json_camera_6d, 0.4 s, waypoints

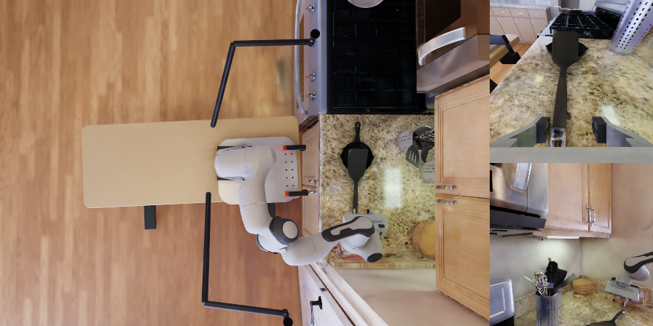R 572 236 1921, 4 -62 79, 100 1 -4, 49. Camera 1995, 0 -3 -100
{"arm": {"position": [0.572, 0.236, 1.921], "rotation": [-0.018, -0.786, -0.617, 0.999, 0.010, -0.042], "gripper": 0.049}}

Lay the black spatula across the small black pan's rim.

{"arm": {"position": [0.558, 0.210, 1.828], "rotation": [0.009, -0.791, -0.611, 1.000, 0.008, 0.004], "gripper": 0.060}}
